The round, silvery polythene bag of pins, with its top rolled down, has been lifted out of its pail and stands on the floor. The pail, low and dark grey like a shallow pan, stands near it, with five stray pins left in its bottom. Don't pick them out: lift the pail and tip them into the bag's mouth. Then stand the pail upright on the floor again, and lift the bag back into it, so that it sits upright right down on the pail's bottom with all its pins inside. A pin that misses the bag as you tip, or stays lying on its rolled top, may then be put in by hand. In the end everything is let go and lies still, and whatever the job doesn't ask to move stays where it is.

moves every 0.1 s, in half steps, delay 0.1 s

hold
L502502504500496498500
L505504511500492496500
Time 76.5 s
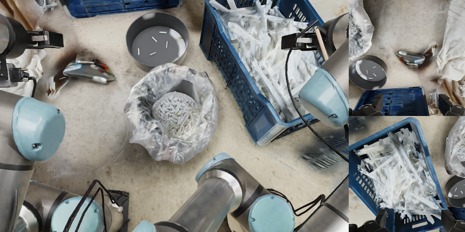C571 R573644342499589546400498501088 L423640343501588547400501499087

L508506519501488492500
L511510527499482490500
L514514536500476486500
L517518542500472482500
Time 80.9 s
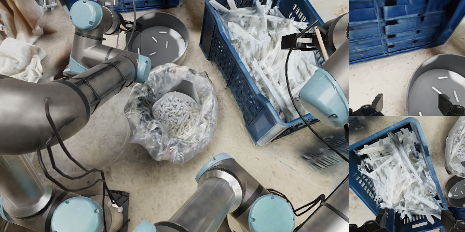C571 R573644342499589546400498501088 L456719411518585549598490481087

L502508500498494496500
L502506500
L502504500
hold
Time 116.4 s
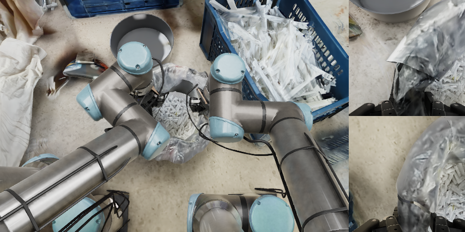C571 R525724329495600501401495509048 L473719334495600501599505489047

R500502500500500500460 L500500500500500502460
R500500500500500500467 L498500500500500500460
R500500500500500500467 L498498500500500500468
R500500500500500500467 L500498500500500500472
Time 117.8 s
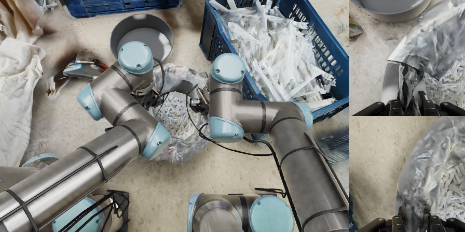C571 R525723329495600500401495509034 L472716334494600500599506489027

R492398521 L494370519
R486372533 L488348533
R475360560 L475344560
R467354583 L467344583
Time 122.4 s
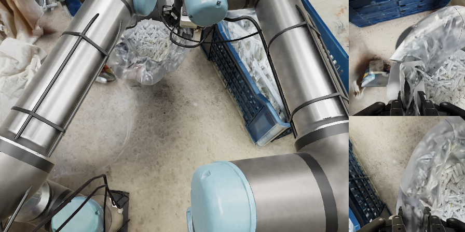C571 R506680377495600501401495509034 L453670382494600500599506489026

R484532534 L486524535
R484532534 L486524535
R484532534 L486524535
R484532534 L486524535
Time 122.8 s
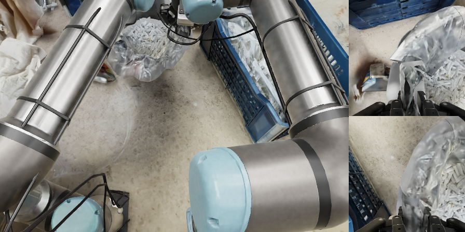C571 R505683381495600501401495509034 L451673386495600500599505489026

R484532534 L486524535
R484532534 L488524535
R484532534 L488524535
R484532534 L488524535
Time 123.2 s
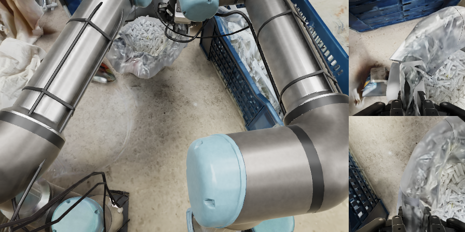C571 R503687385495600501401495509034 L450676390495600500599505489026

R484532534 L486524535
R484532532 L486524535
R484532532 L486524535
R484530532 L486526535
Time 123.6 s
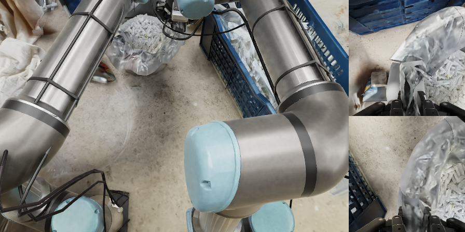C571 R501690389495600501401495509034 L448678394495600500599505489026

R484530534 L486526535
R484530534 L486526535
R482530534 L486526535
R482530534 L486524535
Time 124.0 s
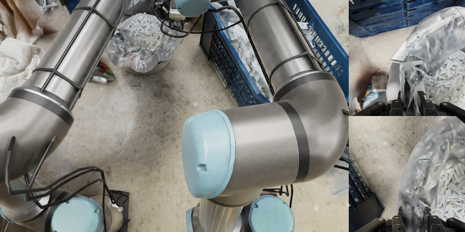C571 R500693393495600501401495509034 L447682398495600500599505489026

R482528534 L486524535
R482528536 L486524535
R484530532 L486528533
R487534529 L489530529
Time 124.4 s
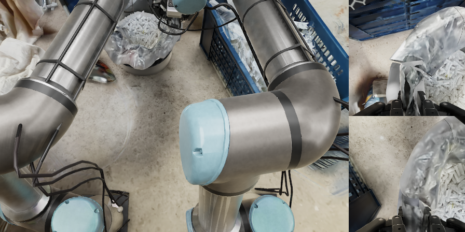C571 R498696397495600501401495509034 L445685402495600500599505489026

R490540521 L492536521
R492544513 L494540513
R495546508 L497542508
R496548504 L498546504
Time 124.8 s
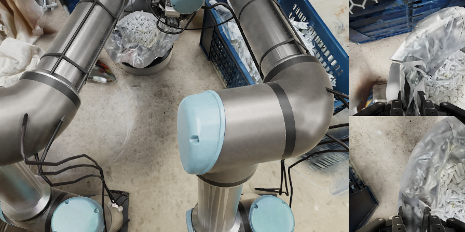C571 R497701400495600501401495509034 L444689405495600501599505489026

R498550500 L498546500
R498550500 L498546500
R498550498 L500548500
R498550498 L500546498
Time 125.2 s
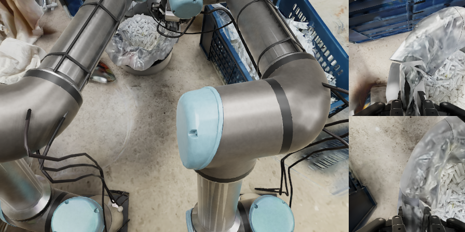C571 R497706400495600501401495509034 L444694405495600501599505489026

R498540498 L500536498
R498538498 L500534498
R498536498 L500532498
R498534498 L500530498
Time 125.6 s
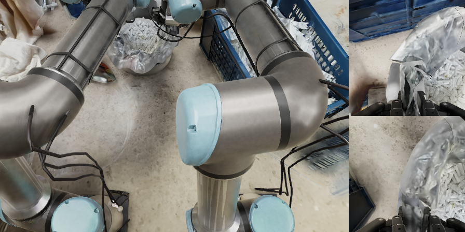C571 R497710400495600501401495509034 L444698405495600501599505489026

R498534498 L500530498
R498532498 L500530498
R498530498 L500528498
R498528498 L500526498
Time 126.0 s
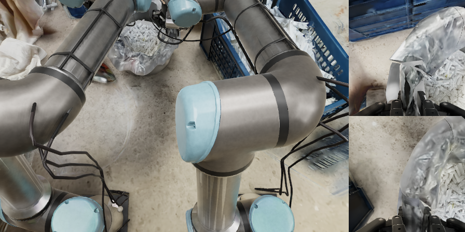C571 R497714400495600501401495509034 L444702405495600501599505489026

R498526498 L500524498
R498524498 L500522498
R498524498 L500520500
R498522498 L500518500
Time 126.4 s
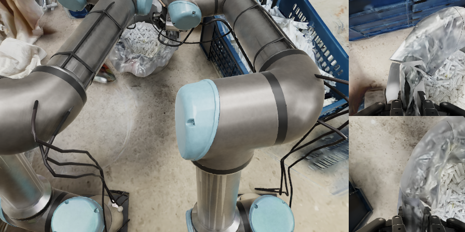C571 R497716400495600501401495509034 L444704405495600501599505489026

R498520498 L500516498
R498518498 L500514498
R498516498 L500512498
R498516498 L500512498
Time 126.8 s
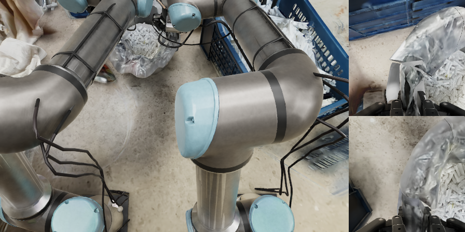C571 R497718400495600501401495509034 L444706405495600501599505489026

R498514498 L500512498
R498514498 L500512498
R498514498 L500510498
R498514498 L500510498
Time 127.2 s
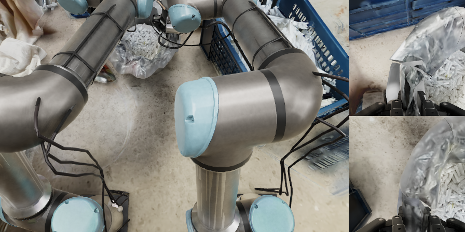C571 R497719400495600501401495509034 L444707405495600501599505489026

R498514498 L500510498
R498514498 L500510498
R498514498 L500510498
R498514498 L500510498
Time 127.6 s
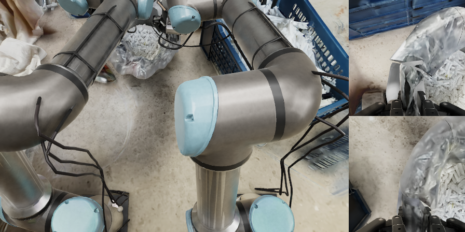C571 R497720400495600501401495509034 L444708405495600501599505489025

R498514498 L500512498
R498514498 L500510498
R498512498 L500510498
R498510498 L500508498
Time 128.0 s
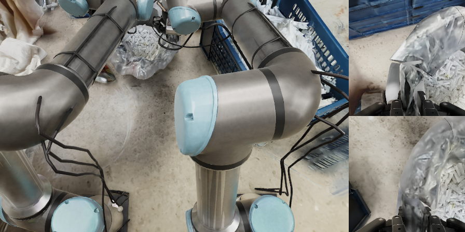C571 R497721400495600501401495509034 L444709405495600501599505489025

R498510498 L500506498
R498508498 L500504498
R498508498
R498508498
R498508498
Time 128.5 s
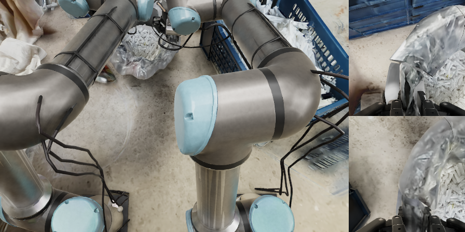C571 R497721400495600501401495509034 L444709405495600501599505489025

R498506498
R498506498
R498504498
R498504498
R498504498
R500504498498500500535 L500500500500500500540
R500504498498500500535 L500500500500500500540
R500504498498500500535 L500500500500500500540
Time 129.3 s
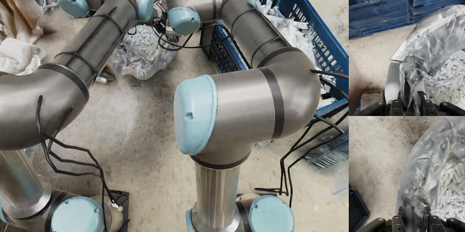C571 R497721400495600501401495509034 L444710405495600501599505489025

R500504498500500500535 L500500500500500500540
R498502498500500500526 L500500500500500500539
R498502500500500500510 L500498500500500500524
L500498500500500500509
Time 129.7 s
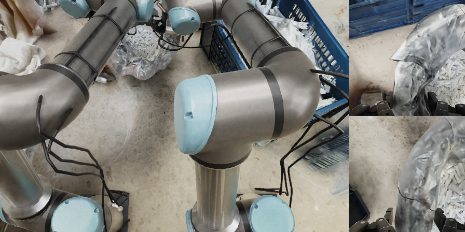C571 R497722400495600500401495509069 L444710405494600500599506489065

L500498500
L502498502
hold
hold
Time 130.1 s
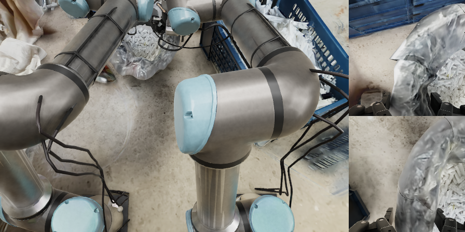C571 R497722400495600500401495509068 L444709405494600500599506489067

hold
hold
hold
R502492500500500500520 L500494500500500500520
R502484500500500500520 L498486500500500500520
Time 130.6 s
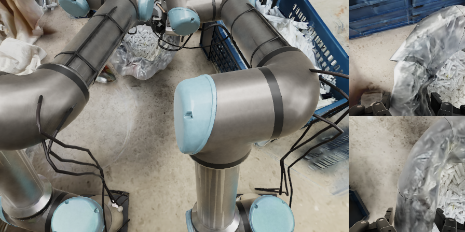C571 R497722400495600500401495509068 L444709405494600500599506489067

R502462500500500500520 L498464498500500500520
R502440500500500500520 L498444498500500500520
R502404500500500500505 L498406500500500500512
R502376500 L500378500
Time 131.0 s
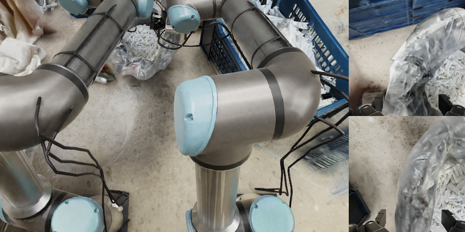C571 R497718400495600500401495509088 L444705405494600500599506489087

R500354500 L500356500
R502342500 L498342500
R502350498 L498350498
R502362498 L498362498
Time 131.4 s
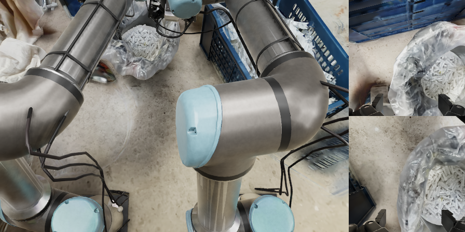C571 R497701400495600500401495509088 L444688405494600500599506489087

R502398498 L498400498
R502432498 L498434498
R502460498 L498462498
R502478498 L498480498
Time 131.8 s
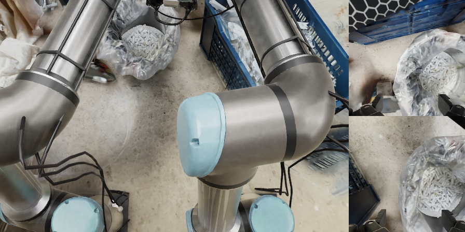C571 R497690400495600500401495509088 L444677405494600500599506489087

R502488498 L498490498
R502492500
hold
L500506500
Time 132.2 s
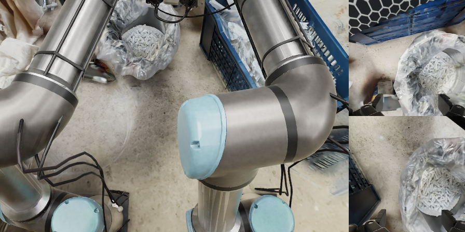C571 R497688400495600500401495509088 L444675405494600500599506489087

L500508500
L500508500
L500506500
L500504500
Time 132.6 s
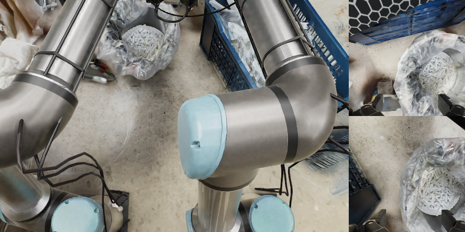C571 R497688400495600500401495509088 L444676405494600500599506489087

hold
hold
hold
hold
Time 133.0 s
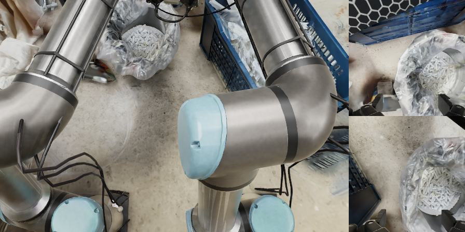C571 R497688400495600500401495509088 L444676405494600500599506489087

hold
hold
hold
hold
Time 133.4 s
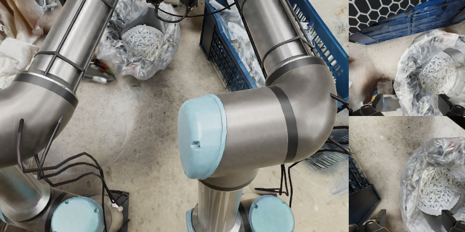C571 R497688400495600500401495509088 L444676405494600500599506489087

hold
hold
hold
hold
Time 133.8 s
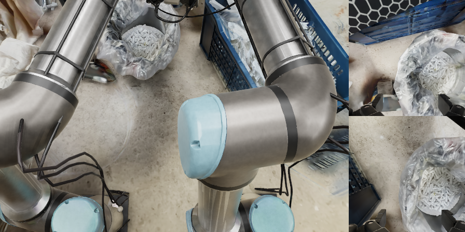C571 R497688400495600500401495509088 L444676405494600500599506489087

done
